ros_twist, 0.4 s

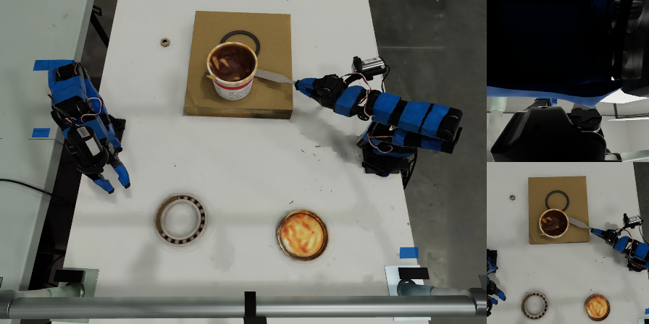R 114 -126 116, 47 81 -34, -18 -29 -94, 3. L -141 237 103, -64 -35 -68, 47 -88 1, 24. Camera -280 -16 660, 34 1 -94, 7 -100 1

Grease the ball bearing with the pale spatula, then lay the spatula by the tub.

right_twist: {linear: {x: -0.007, y: -0.021, z: -0.052}, angular: {x: -0.44, y: 0.26, z: -0.02}}
right_gripper: {position: 0.030}
left_twist: {linear: {x: 0.000, y: -0.003, z: 0.005}, angular: {x: 0.00, y: 0.00, z: -0.01}}
left_gripper: {position: 0.025}
